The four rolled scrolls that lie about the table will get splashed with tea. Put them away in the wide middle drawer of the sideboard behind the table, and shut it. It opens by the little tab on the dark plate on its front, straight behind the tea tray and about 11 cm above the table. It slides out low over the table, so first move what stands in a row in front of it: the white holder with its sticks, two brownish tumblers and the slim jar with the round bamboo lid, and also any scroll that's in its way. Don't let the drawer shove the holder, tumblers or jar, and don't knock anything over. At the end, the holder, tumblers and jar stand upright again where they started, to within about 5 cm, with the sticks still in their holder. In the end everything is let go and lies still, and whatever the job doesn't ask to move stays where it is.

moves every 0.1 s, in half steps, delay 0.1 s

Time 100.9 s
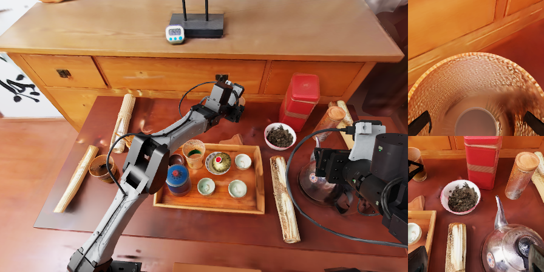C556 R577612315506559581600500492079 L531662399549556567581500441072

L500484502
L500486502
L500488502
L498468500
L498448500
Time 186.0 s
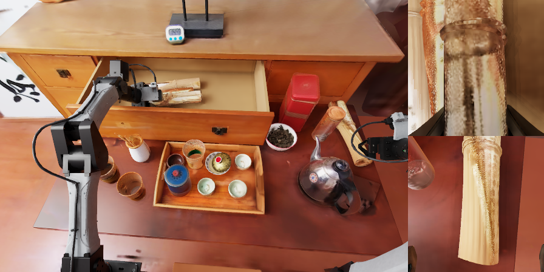C556 R639652342499580560600499503096 L446663408542577547508549413044

R501532486492500504500 L485498521
R501532486492500504500 L487498517
R501534486490500507500 L487498511504500500522
R501534486490500507500 L487498511504500500522
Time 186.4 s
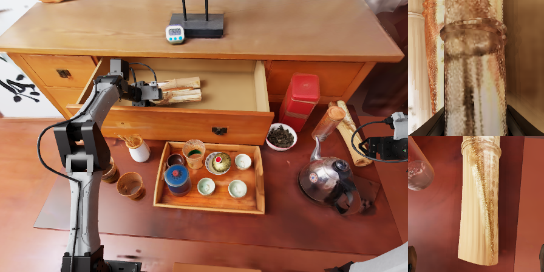C556 R639652342500580560600499502096 L446662410542577548508550413044

R501534486490500507500 L487498511504500500515
R501534486490500507500 L487492511
R501532486490500505500 L487492511
R501532486490500505500 L487492511
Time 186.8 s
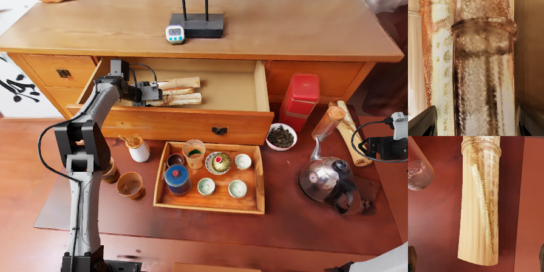C556 R639652342500580560600499502096 L446663410542577548508549413065

R501532486490500507500 L487492511
R499532486492500506500 L487492511
R499532486492500506500 L487492511
R499534484490500507500 L487492511
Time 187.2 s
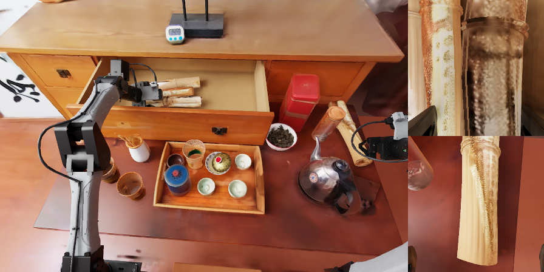C556 R639652342500580560600498502096 L446663410542577548508549413065

R499534484490500507500 L487492511
R499534486490500507500 L487492511
R499532486490500507500 L487492511
R499532486490500507500 L487492511
R499532486492500506500 L488494507
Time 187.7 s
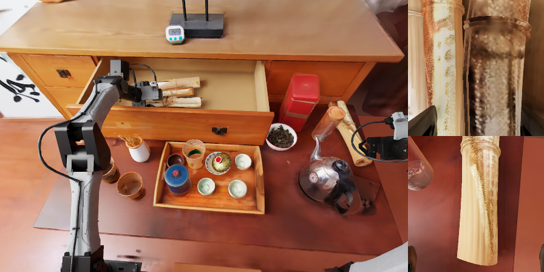C556 R639652342500580560600498502096 L445663410542577548508550414065

R499532486492500506500 L490494507
R499534484490500507500 L492494506
R499534484490500507500 L492494506
R499534486490500507500 L492492504
R499532486490500507500 L492492504
R499532486490500507500 L492492504
R499532486492500506500 L492492504
R499532486492500506500 L492492504
R499534484490500507500 L492492504
R499532486490500507500 L492492504
R499532486490500507500 L492494504
R499532486492500506500 L492492504
R499534484490500507500 L492492504
R499534486490500507500 L492492504
R499532486490500507500 L492492504
R499534486490500507500 L492492504
R502542504492502506500 L492492504
R503552522492506506500 L494492504
R504578530490506507500 L494494504
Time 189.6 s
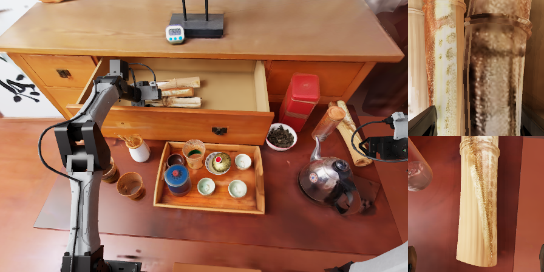C556 R640652342500580561600499502096 L445663411542577548508550414065

R497596526488506507500 L494492504
R491588516488504507500 L494492504
R488584509488502507500 L496494504
R488580505488502507500 L496494504
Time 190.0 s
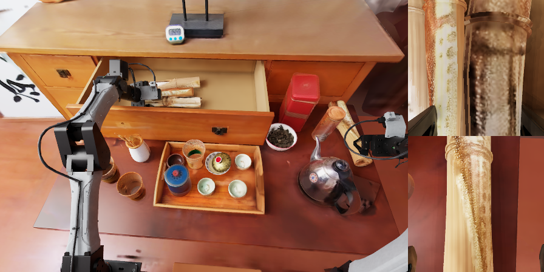C556 R642660349503579561600498498096 L445663411542577548508550414065

R484582501486500509500 L496492504
R482582497484500509500 L496492504
R484572497486500509500 L496492504
R486564497488498507500 L496492504
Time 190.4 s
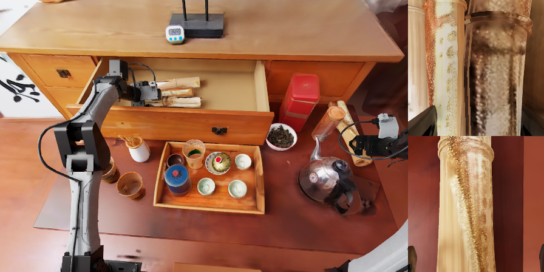C556 R643666352504579561600498496096 L444663411542577548508550414065

R486560497488498507500 L496492504
R486556499490498505500 L498492504
R486552501490498505500 L500494504
R486552501490498505500 L502494502
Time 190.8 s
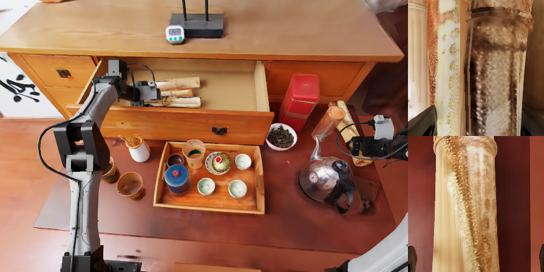C556 R642670353503579561600499496096 L443663411542577549508550414065

R488550497490498507500 L504492502
R490544495490498505500 L506492502
R490538493490498505500 L506492502
R492536494490498505500 L506492500
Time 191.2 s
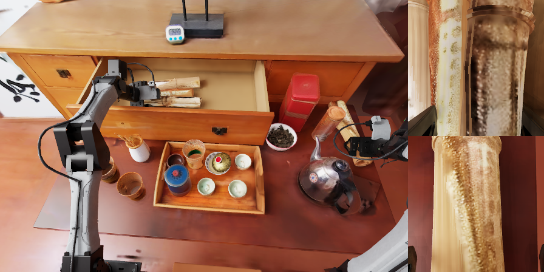C556 R642672354503580560600500495096 L443663411542577549508550414065

R490536493492496504500 L506492500
R488538491490496505493 L506492500
R487540489490496505493 L506492500
R487540489490496505486 L506492500
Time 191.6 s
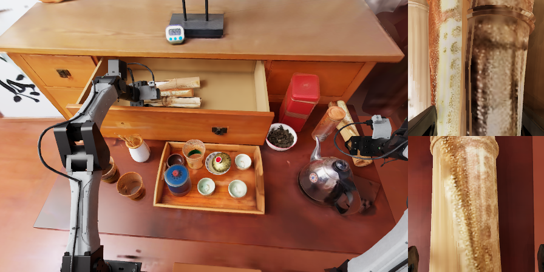C556 R643671355504580561600499495091 L443663411542577549508550414065

R487540489490496505486 L506492500
R487540489490496505486 L506492500
R487540489490496505486 L506492500
R488534491490496505486 L506492500
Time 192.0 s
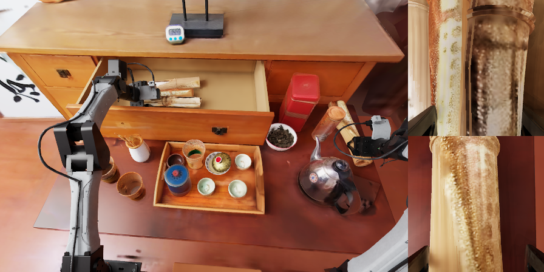C556 R642673354503580560600500495070 L443663411542577549508550414065

R490522493494498502486 L506492500
R494510494496498500486 L506494500
R494506494498498500486 L506494500
R496506496498498500486 L504494500
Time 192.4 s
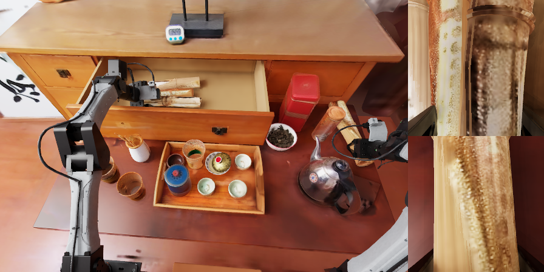C556 R642675354502581558600501496054 L443663411542577549508550414065

R496506494498498500486 L506494500
R496506494498498500493 L504494500
R494506494498498500493 L504494500
R494506496498498500493 L506494500
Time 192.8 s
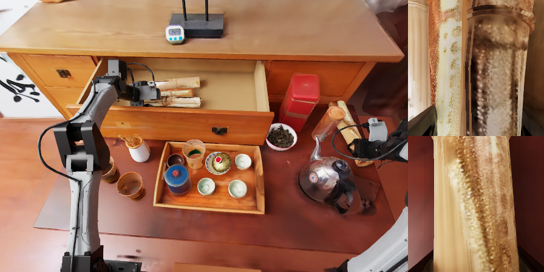C556 R642675354502581558600501496053 L443663411542577549508550414065

R496506494 L506494500
R496506494 L506494500
R494506494 L506494500
R494506494 L504494500
R496506494 L504494500
R496506494 L504494500
R494506494 L504494500
R494506494 L504494500
R496506494 L504494500
R496506494 L504494500
R494506496 L504494500
R494506496 L504494500
R494506494 L504494500
R496506494 L504494500
R494506494 L502494500
R494506494 L502494500
R494506496 L502494500
R494506494 L502494500
R494506494 L502494500
R496506494 L502494500
R494506496 L502494500
R494506496 L502494500
R494506494 L502494500
R494506494 L502494500
R494506494 L502494500
R494506494 L502494500
R494506494 L502496500
R494506494 L502496500
R494486494 L502496500
R494468494 L502496500
R494438492500496500490 L502496500
R496406494 L502496500
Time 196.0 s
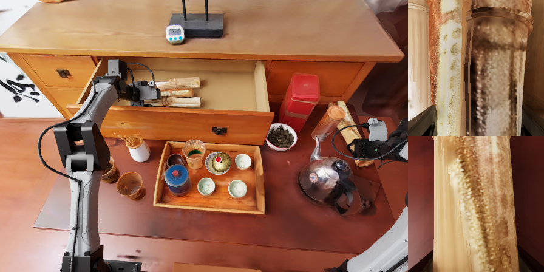C556 R641675353501582557600502496053 L444663411542576549508550414065

R504410504508496496490 L502496500
R509392510514494493490 L502496500
R509376510518494493490 L502496500
R508360508520492493490 L502496500
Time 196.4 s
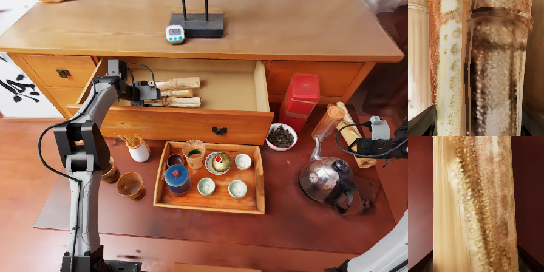C556 R638670350497586552600505498053 L444663411542576549508550414065

R507346510524490491490 L502496500
R504346504524490493490 L502496500
R504350496524490493490 L502496500
R510378497522494493490 L502496500
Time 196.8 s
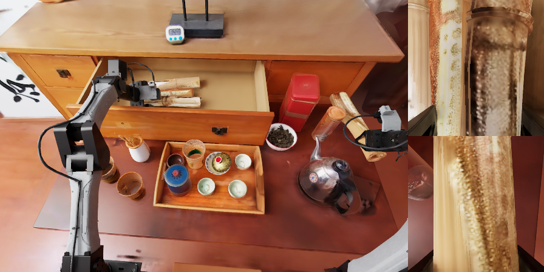C556 R636655349494584554600505503053 L444663411542576549508550414065

R506380496522492493490 L498482494
R497378488520490495490 L495470488
R493364484522488495490 L493456482
R500376492524492493490 L493456484
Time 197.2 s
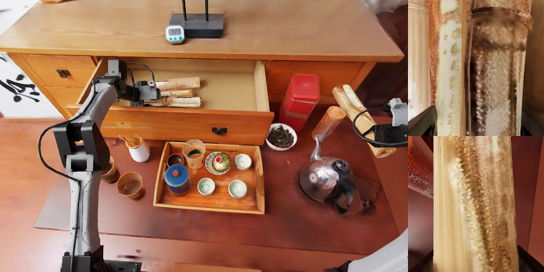C556 R635646347491583555600506507053 L444663411542576549508550414065

R485360485524486493490 L501412484510502499500
R465350472522480495490 L511378481514504501500
R442342465522474493490 L529348476518508501526
R459366480525480489490 L523376487518506501526
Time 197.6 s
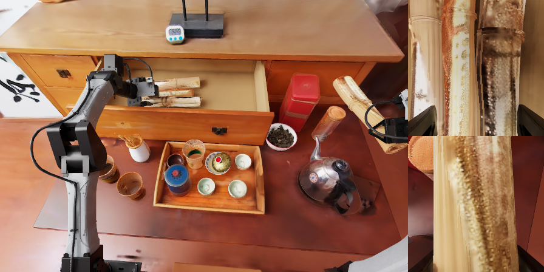C556 R631634344486582556599507513053 L444656408543576549507551414065

R445374477523476489490 L537370488522508501513
R431402476518476493490 L543386476516510501500
R419414474516472493490 L546388466516510501500
R415416476516472491490 L544382464520510503500
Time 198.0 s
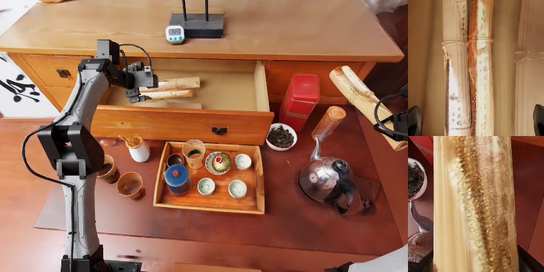C556 R622619338482580557597504525053 L448639406544573552504557418091

R433428479514478493490 L532404466516508501500
R435438481514480493490 L530422458510508501500
R427446480514478495490 L529444448504508502500
R413448474512476495490 L533446440504510504500
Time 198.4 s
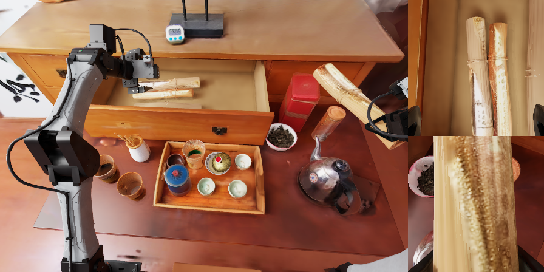C556 R611613335477580556593501537053 L453623401546568557501564423091

R427460474508482498490 L529450448504508502500
R427474474506482498490 L529446442506510502500
R424486472502480498490 L529452432502510502500
R412490468500478498490 L532452424502512502500
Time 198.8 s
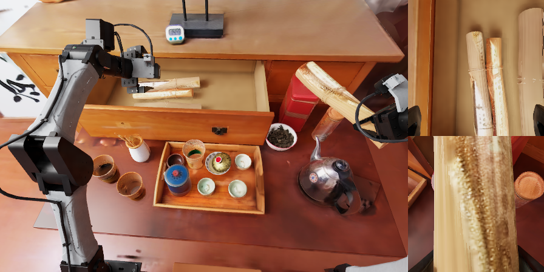C556 R601609333473579555589498546053 L456616394548567557498566425091

R435484473502484498490 L529460438502510502500
R436486471502486498490 L529468432502510500500
R430494472502484498490 L528484422500510500500
R416498470500480498490 L530486412500512500500
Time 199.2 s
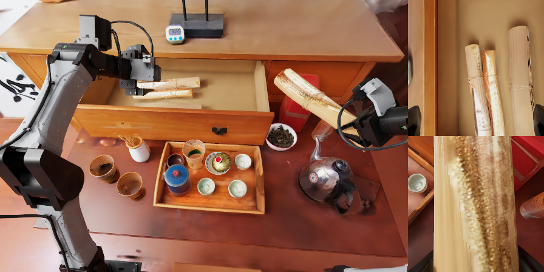C556 R587610330467580550582498557053 L460609383551566555493567426091

R439494475502486498490 L526482429502510500500
R441494477502488500490 L524484429502510500500
R437498477502488500490 L524498423500512500500
R421500476502486500490 L527506410498512500500
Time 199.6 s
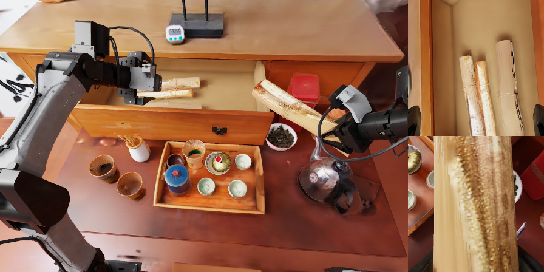C556 R577611328463582545575498566053 L463606373553565554491568427091

R441496479502490500490 L522502429500510500500
R443496479502492502490 L522502429502510500500
R439500481502490502490 L520510423500510500500
R425504478500486502490 L523520411498512500500
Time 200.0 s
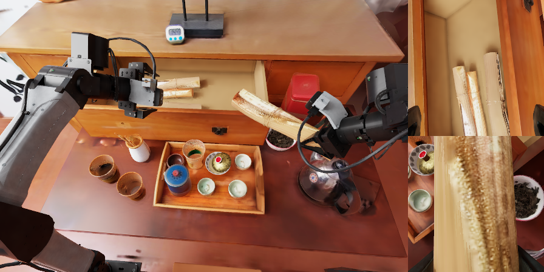C556 R564614325459583539567498574053 L467606360557565551487568428091

R443500481500492502490 L520512429500510500500
R445502481500492502490 L518514429500510500500
R439504481500490502490 L520520425498510500500
R427506478500486504490 L522528413496510500500
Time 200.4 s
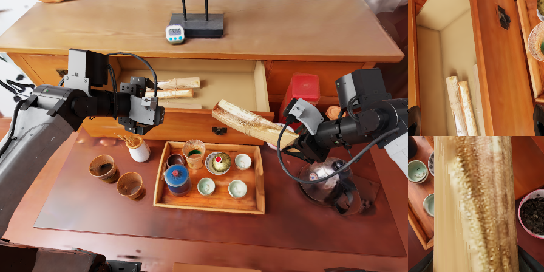C556 R552617323456583534559498581053 L469608348560564549483569430091

R445502483500492504490 L519520433498508500500
R445506485500492504490 L515520433498506498500
R437510485500490504490 L516526431498506498500
R425518482498486504490 L518532417496508498500
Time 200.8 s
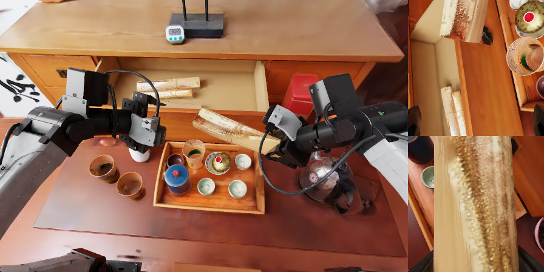C556 R542619321453583530552498586053 L472609337562563546480570432091

R447514487496492504490 L513524439496504500500
R451518490494494502490 L508520458
R454518492494494502490 L505524472494498500500
R449518491494492504490 L501526476492498502500
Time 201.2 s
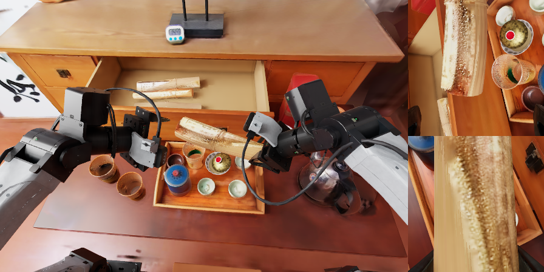C556 R530621318450583525542498591053 L475611325566561543477572434091

R458516492494494504490 L499522480494496502500
R466514492496496504490 L501520482494496502500
R476508493 L499522484494496502500
R480508495496500502490 L498520494494496504500
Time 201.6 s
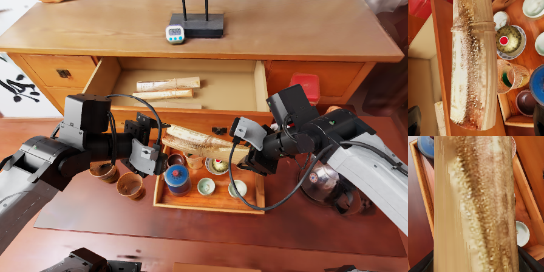C556 R523624317448582522537499593053 L476612322567561542477571434091

R484506497496500502490 L498518498494494504500
R482506497 L498518498494494504500
R482504499496500504490 L496518500494494504500
R482504499498500504490 L496518500494494504500
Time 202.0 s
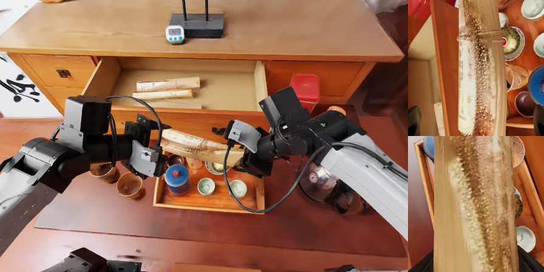C556 R520625316447583520535499594053 L476612322567561542477571434091

R482504499496498504490 L496518500494494504500
R488502497 L496516500494494504500
R492500498 L496516500494494504500
R494496498 L496516500494494504500
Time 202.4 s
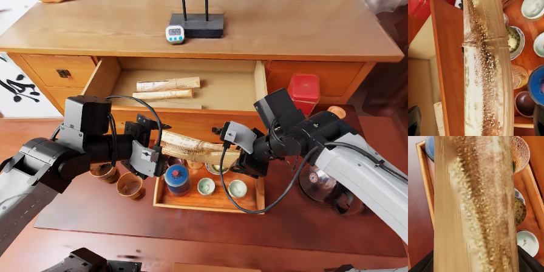C556 R518626316447583519533500594053 L476612322567561542477571434091

R494494498 L496516500494496504500
R494494498 L496516500494496504500
R494494498 L498516500494496502500
R496494498 L498514500496496502500
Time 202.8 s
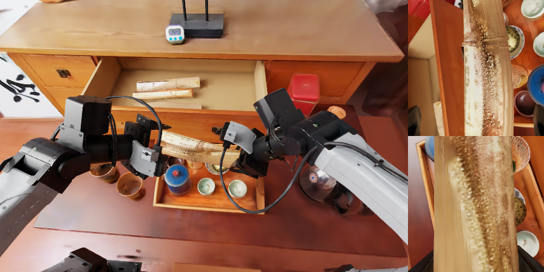C556 R518626316447583519533500594053 L476612322567561542477571434091

R496494498 L498516500496496502500
R496494498 L498516500496496502500
R496494498 L498514500496496502500
R496494498 L498512498
R496494498 L498512498
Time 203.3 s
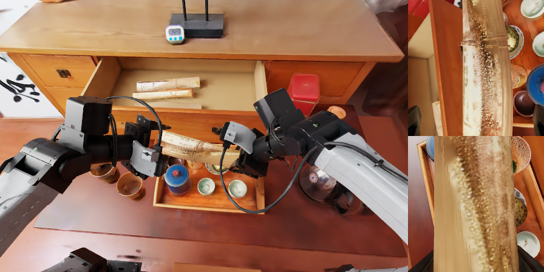C556 R518626316447583518533501594053 L476613322567562542477571433091

R498496500 L498512498
R498496500 L498512500
R498496500 L498512500
R500496500 L498508500
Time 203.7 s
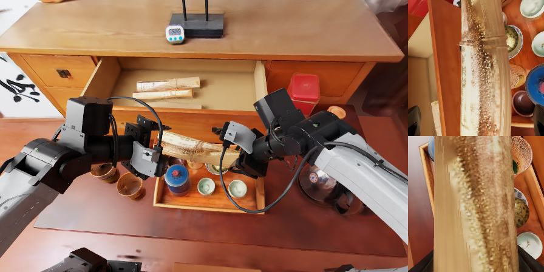C556 R518626316446582518534502594053 L476613322566562542477570433091

R500496502 L498508500
R500496502 L498508500
R500496502 L498508500
L498508500
L498508500
L500506500
hold
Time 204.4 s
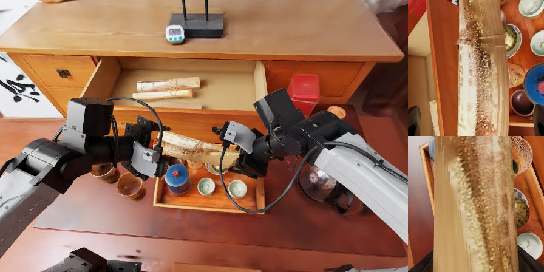C556 R518626316446582518534502594053 L475614322566563542477570432091

hold
hold
hold
L510502495
L522506491
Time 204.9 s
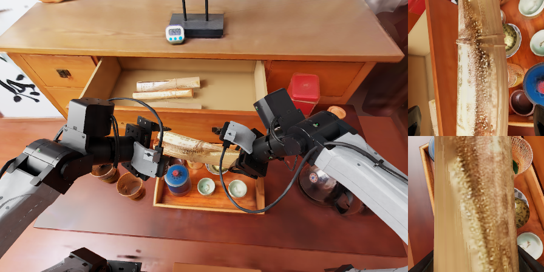C556 R518626316446582518534502594053 L476614322565563542477570432091

L530526504
L529542521
L517542521494496502500
L517548523492496504500
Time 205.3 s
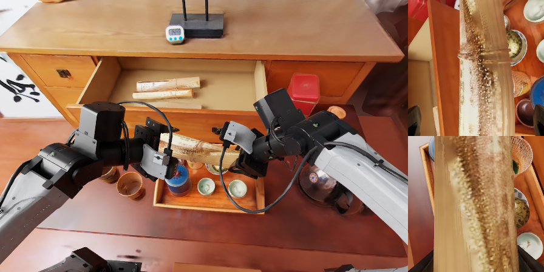C556 R518626316446582518534502594053 L481617322567561543477572434091

L519540523496496502500
L519538521
L517538517494498504500
L515532515494498504500
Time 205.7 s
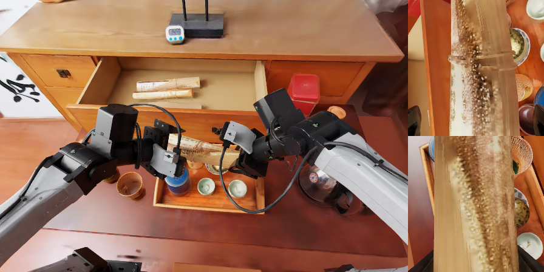C556 R518626316446582518534502594053 L484622326566561543478571433091

L513528513
L511524511
L511524511
L513524511
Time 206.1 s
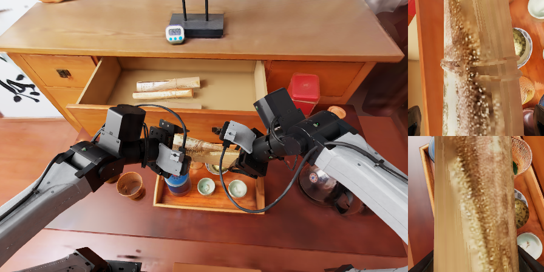C556 R518626316446582518534502594053 L486624327566562543478571433091

L512526509
L508524508
L504520506
L502516506
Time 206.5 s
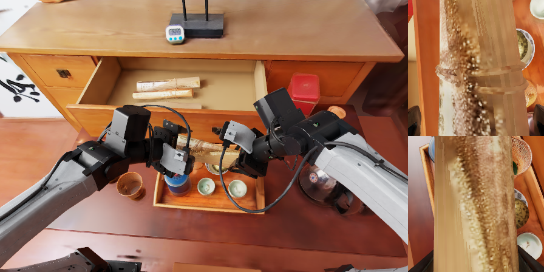C556 R518626316446582518534502594053 L488626328566562543478571433091

L502514504
L502512504
L500512504496500502493
L500512504496500502493
L502512504496500502486
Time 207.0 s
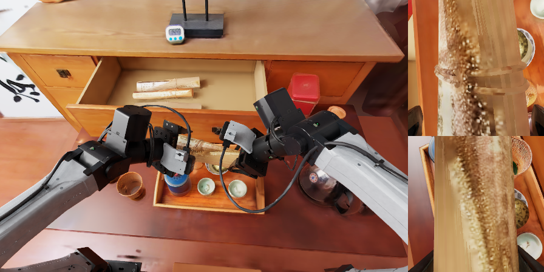C556 R518626316446582518534502594053 L488626329565562543478570433087

L502512504496500502486
L500512504498500502486
L500510504498500502486
L500510504498500502486
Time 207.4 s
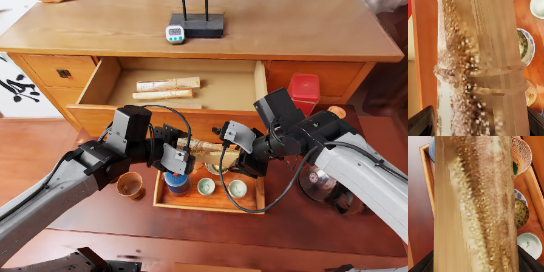C556 R518626316446582518534502594053 L488626329565562543478570432066

L500510502496500502486
L500510502496500502486
L500510502496500502486
L500512502496500502486
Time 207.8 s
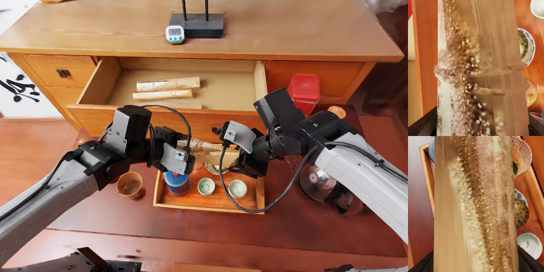C556 R518626316446582518534502594053 L488626329565562543478570433056

L500510502498500502493
L500510502498500502493
L500510502496500502493
L500510502
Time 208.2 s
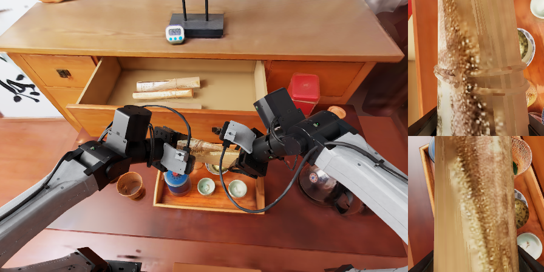C556 R518626316446582518534502594053 L488626329565562543478570433056

L500510502
L500510502
L500510502
L500510502
L500510502
L500508504
L500508504
L498504502
L498504502
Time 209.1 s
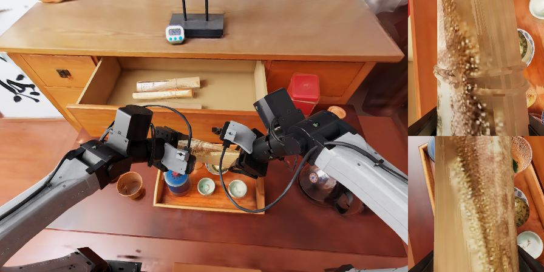C556 R518626316446582518535502594053 L488627329565563543477570432056

L498504500
L498504500
L498504502
L498504502
L498504500
hold
hold
L498504502
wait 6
R498498498502500500537
R498498498502500500537
R504504496498502496521 L500492500
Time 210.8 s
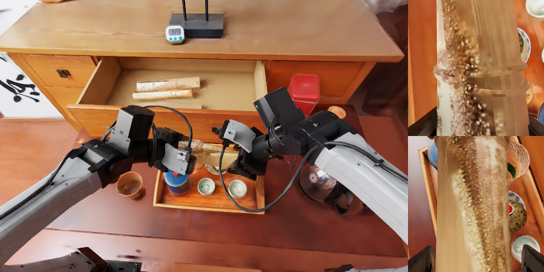C556 R517625317445581519533501594068 L488629329564564542477568431056

R510510493494506494500 L502474500510502493490
R512510493494506494500 L502474498510502493490
R512512493494508492500 L502474498510502493490
R528494491494508492500 L502476498508502494490
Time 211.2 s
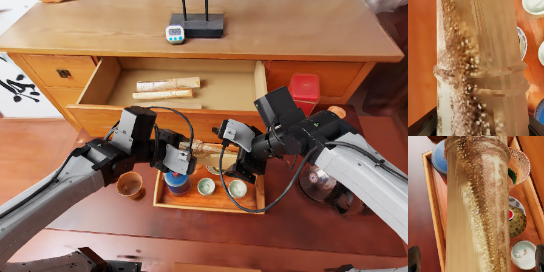C556 R516624317442580519531500595089 L488631329563566540476566429056

R541478486494510492500 L502476498508502494490
R559462481496508492500 L502476498508502494490
R577454484496510494500 L502476496508502494490
R585454486496510494500 L502476496508502494490
